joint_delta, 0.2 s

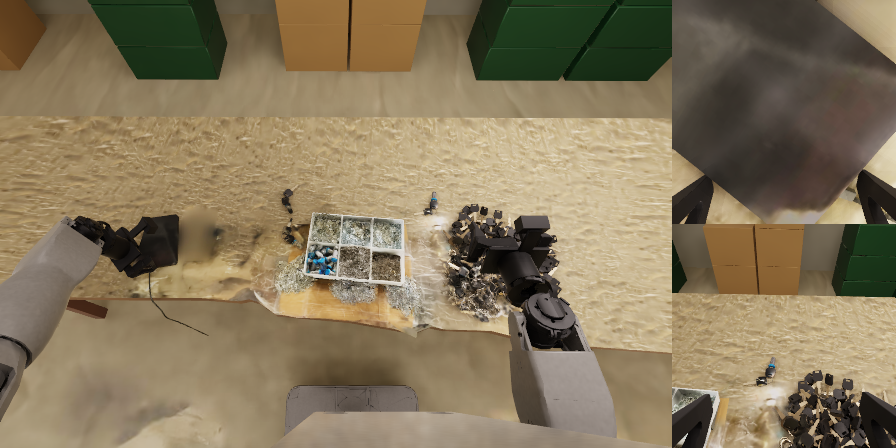R joints 30 -4 -4 126 -4 -26 0, 451 -261 292, 94 -2 -35, -2 -100 2, 89. L joints 15 50 -29 -52 -4 20 54, 496 599 16, 11 -12 -99, -71 -70 1, 89. Torso joints -96. Base. Head 0 63. Camera 158 58 884, 45 0 -89, 0 -100 0

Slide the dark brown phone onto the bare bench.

L514493491504484501502500 B500500500
